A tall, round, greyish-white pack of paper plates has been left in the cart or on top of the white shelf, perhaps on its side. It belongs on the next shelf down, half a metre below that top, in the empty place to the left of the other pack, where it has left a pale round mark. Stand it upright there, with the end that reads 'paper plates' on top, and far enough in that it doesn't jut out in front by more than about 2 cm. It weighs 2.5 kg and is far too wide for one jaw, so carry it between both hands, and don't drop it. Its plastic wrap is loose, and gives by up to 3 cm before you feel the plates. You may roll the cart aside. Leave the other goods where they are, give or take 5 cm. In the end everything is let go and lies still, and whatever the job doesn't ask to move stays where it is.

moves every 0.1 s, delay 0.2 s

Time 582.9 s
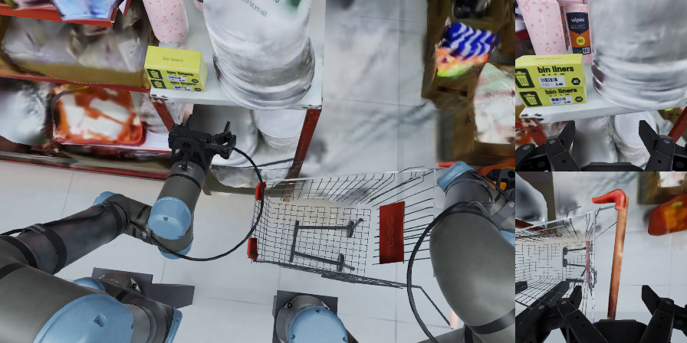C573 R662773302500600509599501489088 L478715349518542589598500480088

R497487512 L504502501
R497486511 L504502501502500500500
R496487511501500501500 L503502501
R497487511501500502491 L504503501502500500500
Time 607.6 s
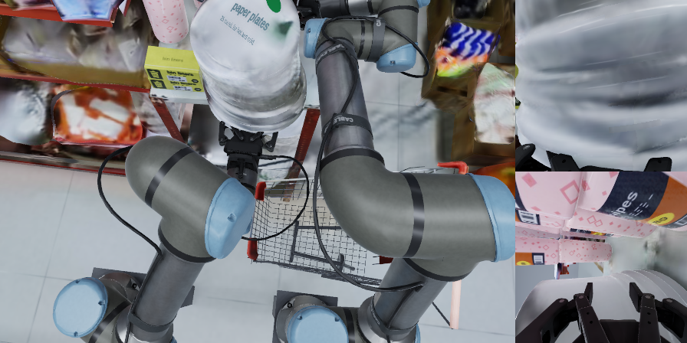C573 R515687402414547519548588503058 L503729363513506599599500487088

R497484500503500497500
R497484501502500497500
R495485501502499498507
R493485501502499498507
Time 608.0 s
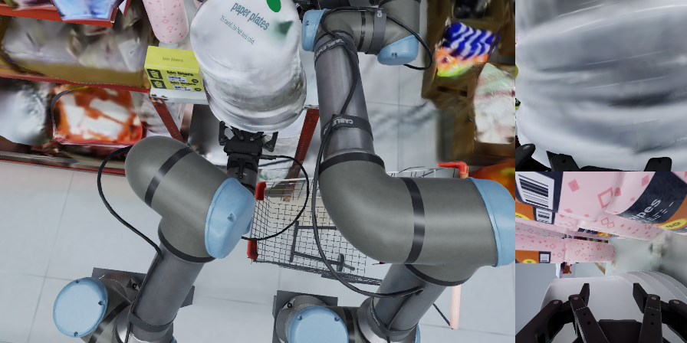C573 R514681402415549519551586507067 L503729363513506599599500487088

R492486500503499497507
R492485500502500497500
R494488500
R493489500501500499507
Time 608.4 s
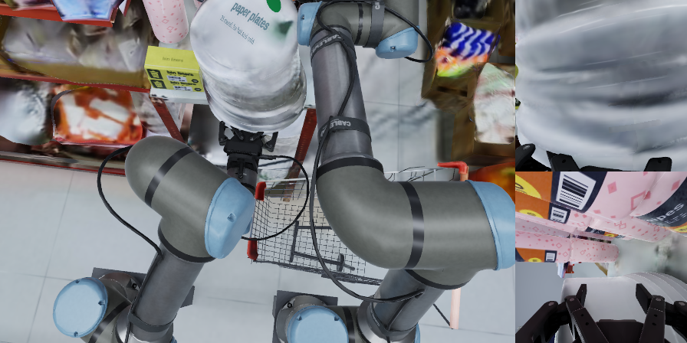C573 R512676402416551520553584509074 L503729363513506599599500487088

R492490500502499498507
R490487500502499497506
R490487500502499497500
R494491500
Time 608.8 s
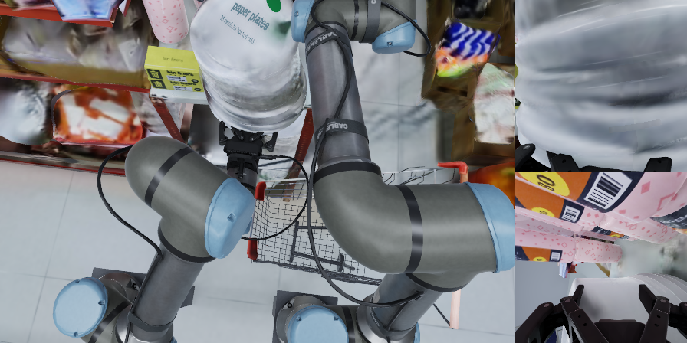C573 R509672402417552520555583511081 L503729363513506599599500487088

R494491500502500499507
R493490500502500499507
R490488500502500498507
R491490500
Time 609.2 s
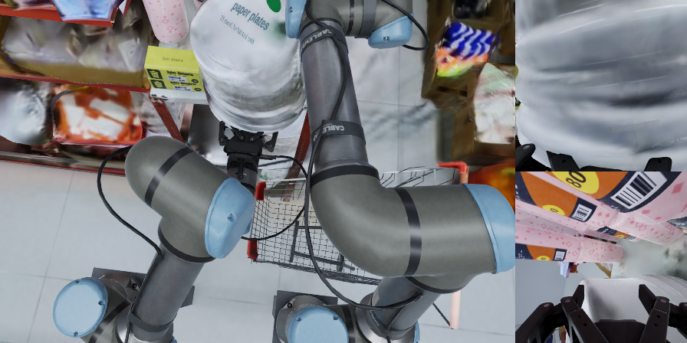C573 R506668402418554520557581513085 L503729363513506599599500487088

R493490500501500498500
R496494500 L500499500
R499497500 L500497500
L500496500
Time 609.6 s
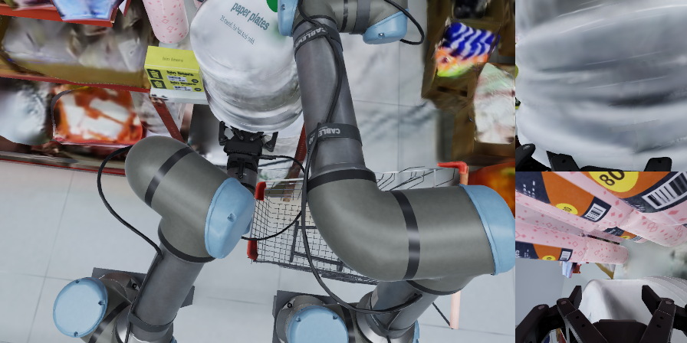C573 R503665402419555521558580514088 L503729363513506599599500487088

L500495500
L500496500
L500496500
L500496500
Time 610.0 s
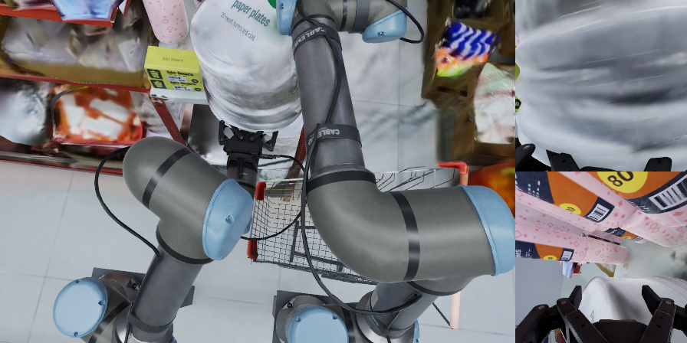C573 R502664401419555521559580515088 L503727363513506599599500487088

L500495500
R501498500 L500494500
R500495500 L500493500
R500492501 L500492500
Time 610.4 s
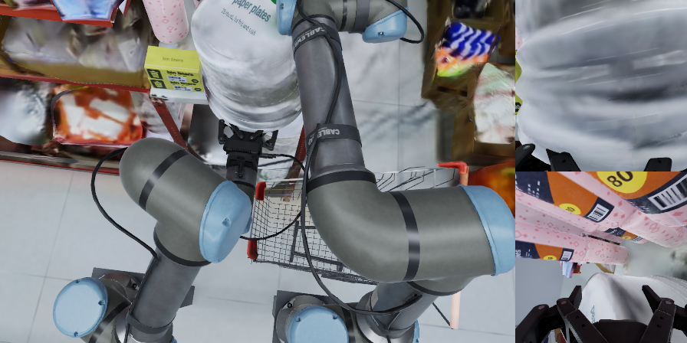C573 R502664401420555521559580515088 L503726363513506599599500487088

R499489501 L501490500
R499488500 L501489500
R499488500 L500488500
R500489500 L500489500
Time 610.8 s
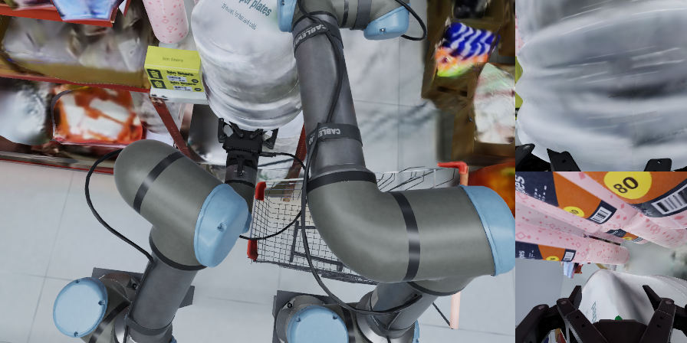C573 R503662402420556521559580514088 L503723363513506599599500487088

R500490500 L500490500
R499494499 L501494500
R499496499 L500496500
R499497499 L500498500
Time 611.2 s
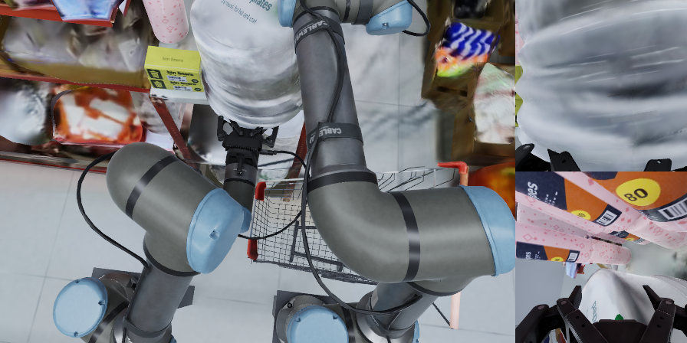C573 R503659402420556521559580514088 L503720363513506599599500487088

R499498500
R499498500
R499498500
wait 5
R501501498 L501500499498500500500
R502501497 L502500497496501501500
R506501493500502499500 L503499493497502501500
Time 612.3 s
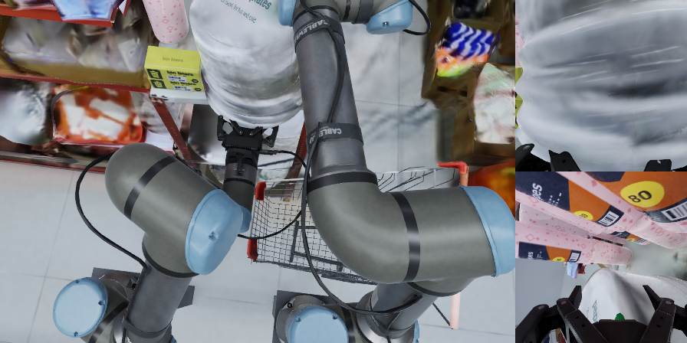C573 R503658402420555521559580515088 L503720363513506599599500487088

R509500491499503499500 L504497490499503500500
R511499488499504498500 L505497488500504500500
R511499488499504498500 L505496487500504500500
R512499487499504498500 L506497487500504500500
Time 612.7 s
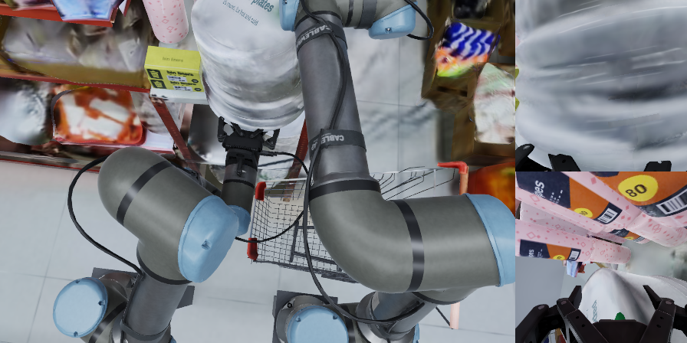C573 R504658399420556523560579513088 L504719361516509598599500484088

R508500492499503499500 L504498492
R508500492500503499500 L504498492500502500500
R509500491500503499500 L504498491500503500500
R512500487499504498500 L505497487500504500500
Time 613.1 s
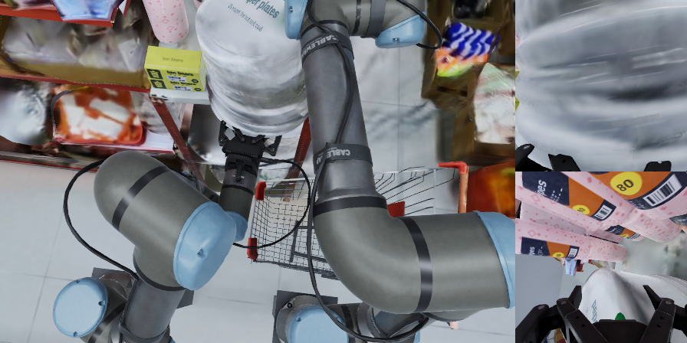C573 R507657395422558526561578510088 L506718357520508598598500480088

R512500488499504498500 L505497487500504500500
R509500491499503498500 L504498490
R509500491499503499500 L504498490500503501500
R510501490499503499500 L505499490500503501500
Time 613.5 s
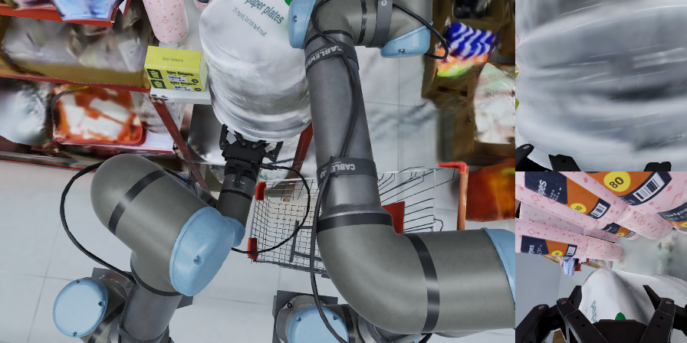C573 R511656391425559529563577507088 L508717353524508597597500476088

R512500487499504499500 L506498487500504500500
R512500487499504498500 L506499488500504500500
R512500487499504498500 L505498487499504500500
R511501489500504499500 L505499489499503500500
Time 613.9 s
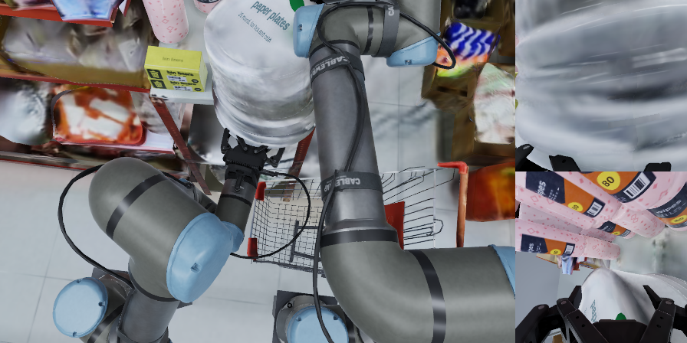C573 R514655387426560531564576504088 L509716350528508596596500472088

R510501490500503499500 L505499489500503500500
R511502489499504499500 L505500489500503500500
R512502488499504498500 L505500488500504501500
R512502487499504499500 L506501487499504501500
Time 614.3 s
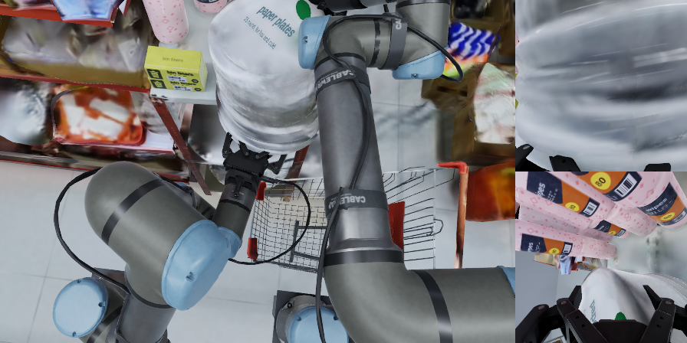C573 R517655383429561534566576501088 L511715346532509594595500468088

R511501487499503499500 L506500488500504500500
R511501487499504499500 L507500487500504500500
R508501492499503499500 L504500492
R509503492499503499500 L504501492500503501500
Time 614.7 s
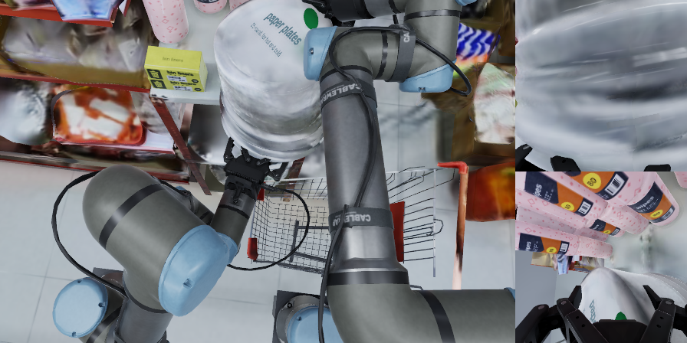C573 R521655379431563537567575498088 L513715341536509593593500464088

R509502491499503499500 L504501491500503500500
R512503487499504498500 L506501488500504500500
R512503488499504498500 L506501488500504500500
R513503488499504499500 L506501488500504501500
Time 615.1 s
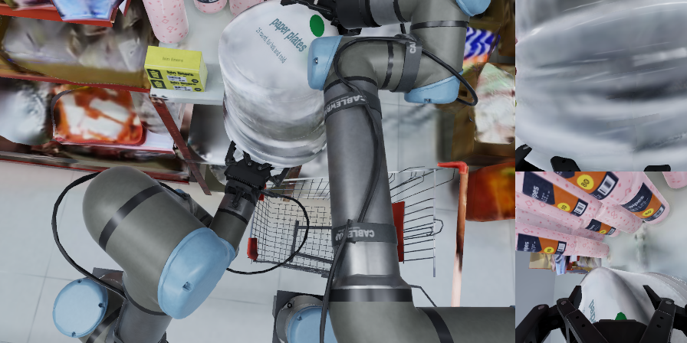C573 R524655375433564539567574494088 L515715338540509591592500460088

R512503487499504499500 L506501488500504501500
R508502492499503499500 L504501492
R508503492499503499500 L504502492500503500500
R509504491499504499500 L504502491500503500500
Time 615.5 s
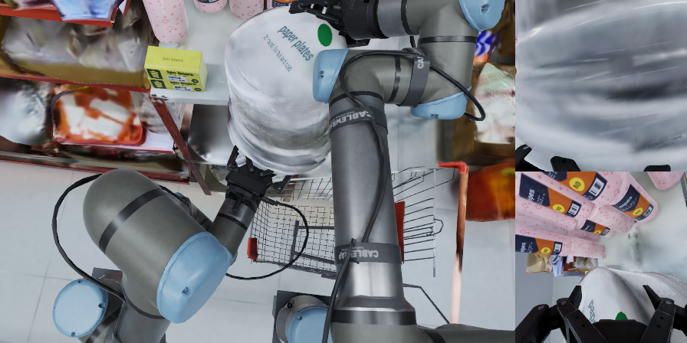C573 R528655371436565541568573490088 L517715334544509589590500456088

R512505487499504499500 L506503488500505500500
R512505488499504499500 L506504489500505500500
R512505488499504499500 L506504489499505500500
R512504488499505499500 L505504489499504501500
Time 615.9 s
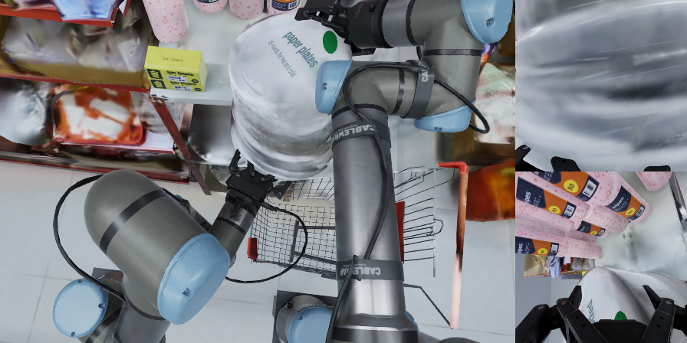C573 R531656367439566543568572487088 L519715331548508587588500452088

R512505488499505499500 L505505490499504501500
R512506489499505499500 L506506490500504501500
R512507489499505499500 L506506490500505500500
R512507488499505499500 L505506490500505500500
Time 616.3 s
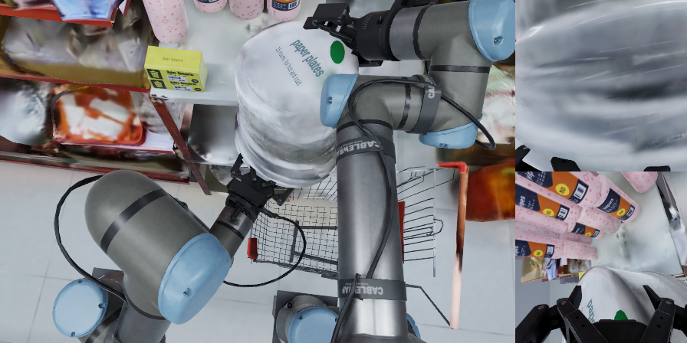C573 R535657363442567546568571482088 L521716328552509585585500447088

R512507488499504499500 L505506490500505500500
R512507488499504499500 L505506491500504500500
R512508490499505499500 L505508491500504501500
R512510490499505499500 L505509492500505501500
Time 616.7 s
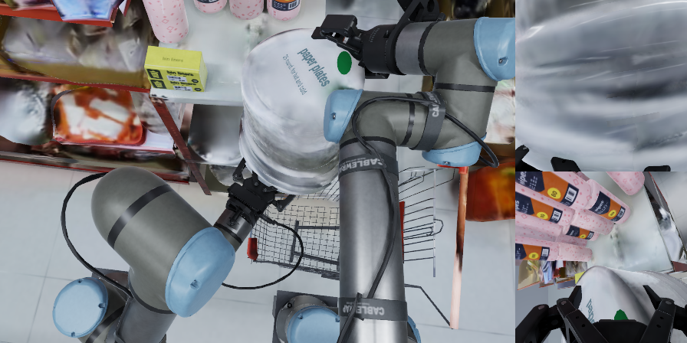C573 R539658359445568548568570478088 L523718324557508581582500442088

R511510490499505499500 L505511492500505501500
R511510490499505499500 L505511493500505500500
R511510490499506500500 L504511492500505500500
R511510491500505500500 L504510493499505501500
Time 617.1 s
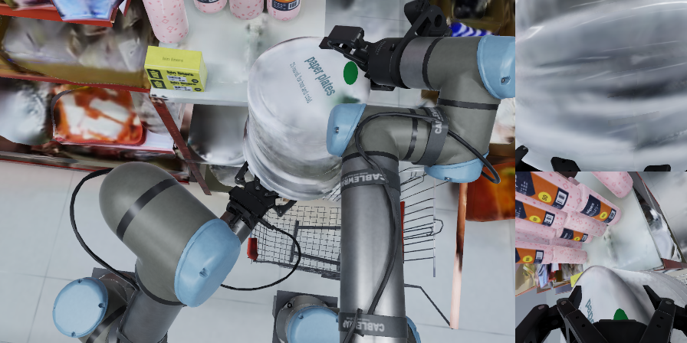C573 R543661355449569551567569473088 L525720322562508578578500438088

R511512491500505500500 L503511494499505501500
R510513492500505499500 L504513495499505501500
R510514492499505499500 L503514495500505500500
R510514492499505500500 L503514495500505500500
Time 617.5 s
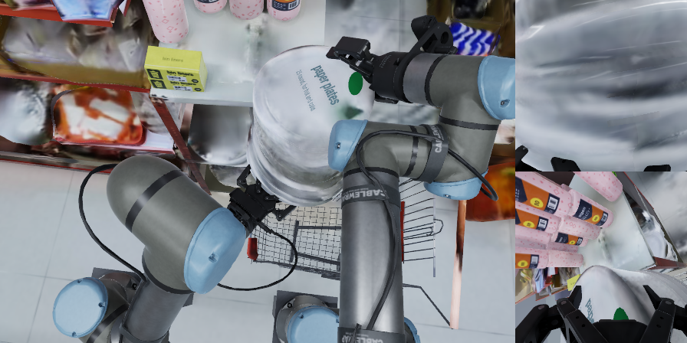C573 R546664352452569554565569469088 L526723319567509574574500433088

R510514492499505500500 L503513495500505500500
R509512493500505500500 L502512496500505501500
R507513494500505499500 L501513497500505501500
R507515494500505500500 L501515498500505500500
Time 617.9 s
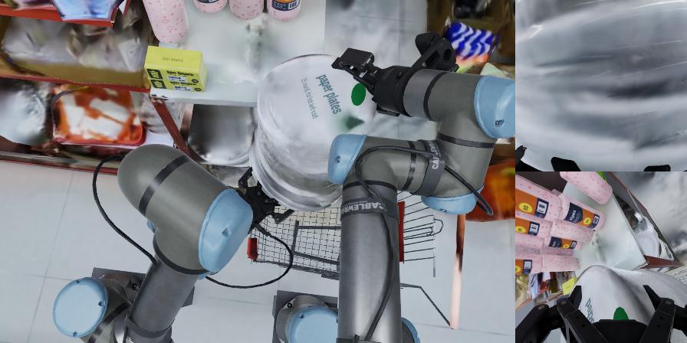C573 R550669349456570556564569465088 L527728318571509570570500429088

R506517494500505500500 L501517498500505500500
R506516494500504500500 L501517498500504500500
R506516494500504499500 L500516498500504501500
R506515495500504499500 L501515498499504500500
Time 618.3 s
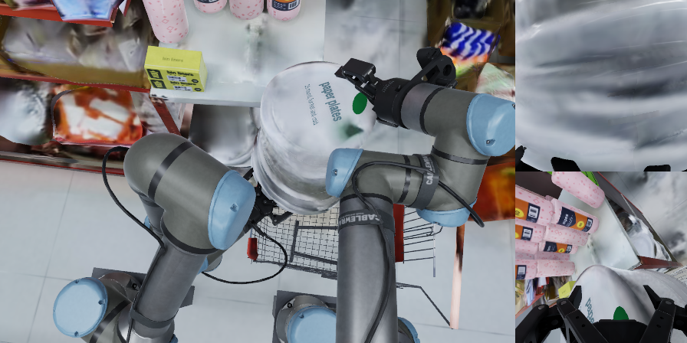C573 R552673347459570559561569461088 L528732317575508565565500424088

R505515496500504499500 L500515499500504500500
R503516497500504500500 L500516499500504500500
R503518497500503500500 L499518500500504501500
R503518497500503500500 L499518499499504501500
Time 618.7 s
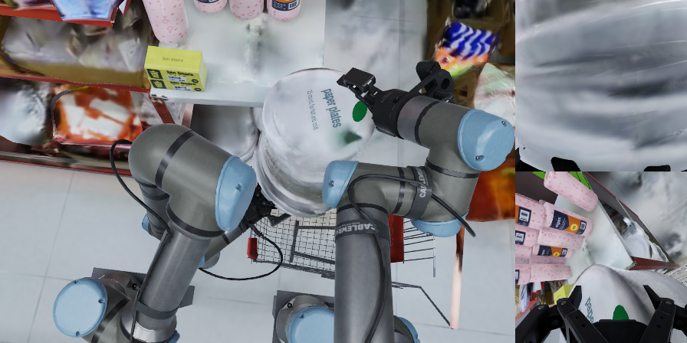C573 R554678345463570561560568459088 L528737317578508561562500421088

R503518496499503499500 L499518499500504500500
R503516497499503499500 L499516499
R502516497500503499500 L499516500500502500500
R501517499 L498516500499502501500
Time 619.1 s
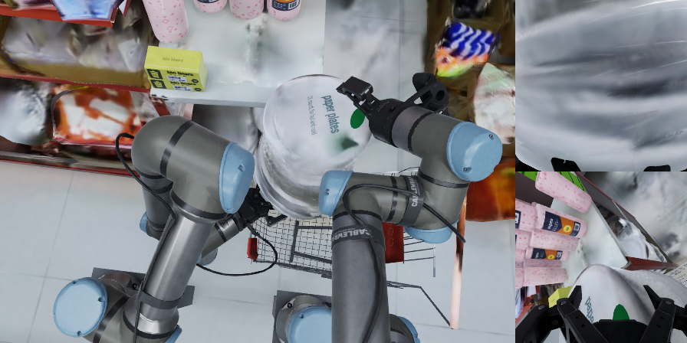C573 R554684344465570562559568456088 L527743317581508558558500418088

R500519498500502500500 L498518500
R500518499500502500500 L498518500500503501500
R501519498 L498518499
R501519499500502499500 L498518500500503500500
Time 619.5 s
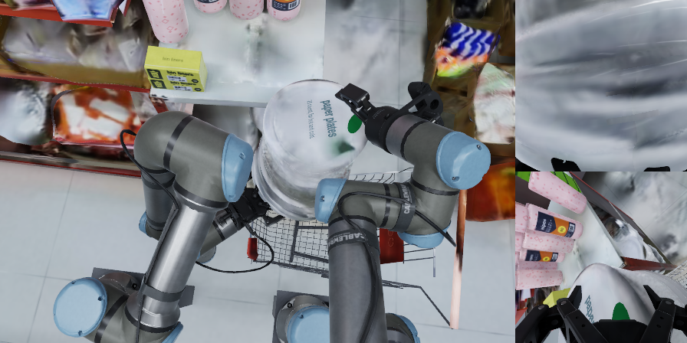C573 R555689343467570564558568455088 L527748317583509556556500417088

R500519499 L498518499
R499518500 L498518500
R499518500499501500500 L497518500499501500500
R499518500 L497518500
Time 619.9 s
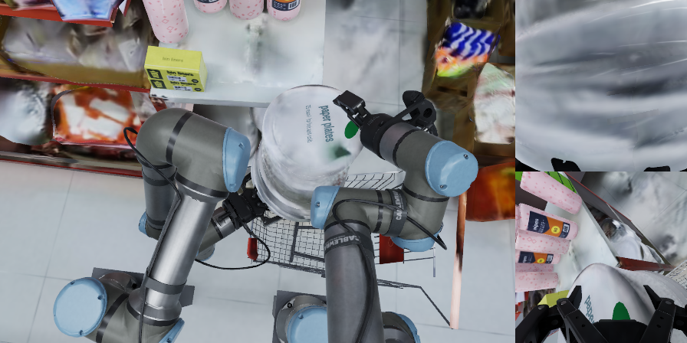C573 R555695343469570564557568454088 L526754318584508554554500416088

R499519500500502499500 L497518500499502501500
R499519500 L497518500
R499514500 L498513500
R498514500 L498514499
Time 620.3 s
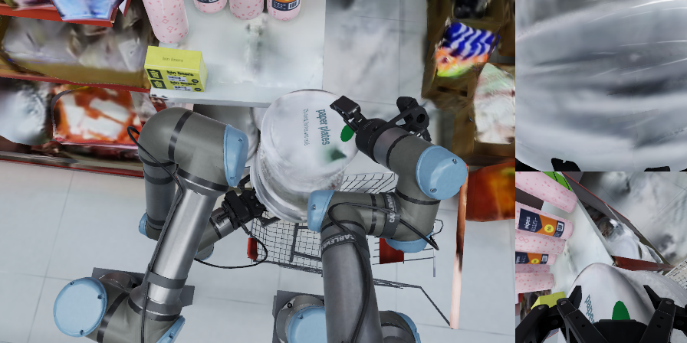C573 R554701343470570565557568453088 L525760318585509552553500415088

R497515500 L497514500
R497519500 L496518500
R497518501 L497518500
R497519501 L497518500
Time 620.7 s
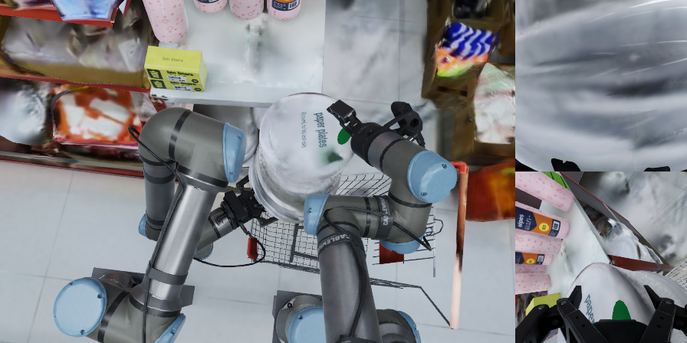C573 R553706343471570565557567453088 L524765319585509552552500415088

R497519501 L496518500
R498514500 L497514499
R497514500 L497513499
R496514501500500499500 L497514499
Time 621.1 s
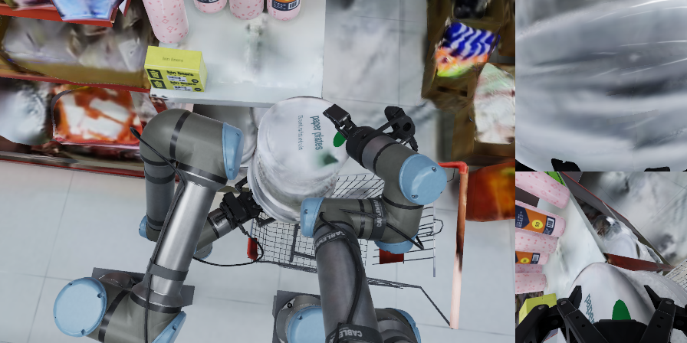C573 R552712344471570565557567453088 L523771319585509552552500415088

R495518501 L495517500
R495518501 L495518500
R495518501500499500500 L495517500
R495518501 L495518499
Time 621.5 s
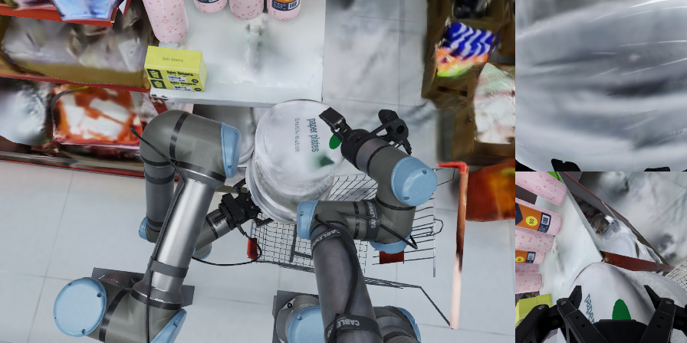C573 R551716344471570565558567453088 L522775320585509552552500415088

R497514501 L497513499
R496514501500499499500 L497513499500499500500
R495514501 L496514499
R493518501500498499500 L494517499
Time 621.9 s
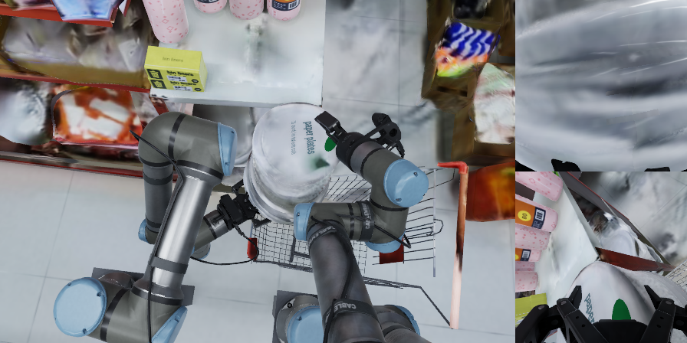C573 R549721345470570565558567454088 L520780320585509552552500415088

R494517501 L494517499499499500500
R494517502 L495517499
R494517501501499500500 L495517499
R496513501 L496513499
